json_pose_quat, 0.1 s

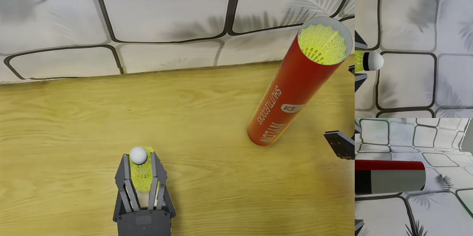R 345 -225 277, 47 77 43, 85 -52 0, 106. L 297 69 193, 97 -2 24, -3 -100 2, 35. Camera 152 27 844, 31 -4 -95, -11 -99 0
{"right": {"position": [0.345, -0.225, 0.277], "rotation": [0.413, -0.465, -0.263, -0.738], "gripper": 0.106}, "left": {"position": [0.297, 0.069, 0.193], "rotation": [0.018, 0.617, 0.001, 0.787], "gripper": 0.035}}

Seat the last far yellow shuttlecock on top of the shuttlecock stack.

{"right": {"rotation": [0.412, -0.466, -0.263, -0.738]}, "left": {"position": [0.296, 0.069, 0.193], "rotation": [0.015, 0.614, -0.008, 0.789], "gripper": 0.032}}
